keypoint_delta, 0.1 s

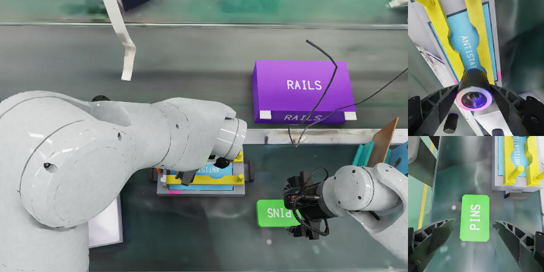R 214 780 123, -34 94 0, -1 0 100, 78. L -45 764 243, -26 96 7, -26 0 -96, 58. Camera 859, 1 92 38, 100 -1 0

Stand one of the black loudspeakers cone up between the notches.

R500500500500500495500500504 L500510500502501511495501488
